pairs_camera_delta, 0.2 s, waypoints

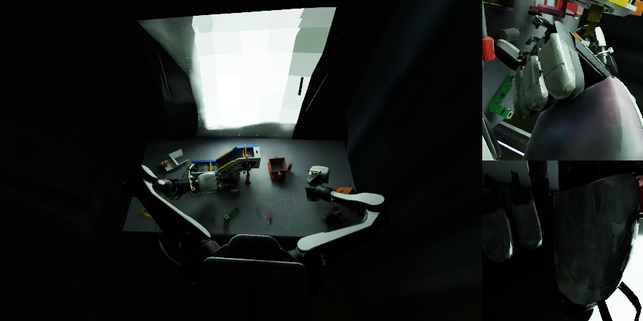R 377 128 1307, -15 43 89, -59 69 -43, 27, tips 30 98 74, 32 45 78, 27 73 8, 43 70 -3, 56 69 -17. L -141 131 1272, 24 45 86, 96 -26 -13, 12, tips 28 -88 77, 28 -49 79, 22 -72 16, 38 -71 6, 54 -70 -5. Camera 1221, 2 -54 -84

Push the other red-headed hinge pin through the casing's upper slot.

R: position x=+0 y=+0 z=+0 rotation rx=-0.1 ry=-0.3 rz=+0.3 grip=+4 thumb thumb_x=+0 thumb_y=-1 thumb_z=+0 index index_x=+0 index_y=+1 index_z=+0 | L: position x=-1 y=-8 z=+6 rotation rx=-0.3 ry=-0.1 rz=+0.2 grip=-12 thumb thumb_x=+0 thumb_y=+0 thumb_z=+0 ring ring_x=+0 ring_y=+0 ring_z=+0
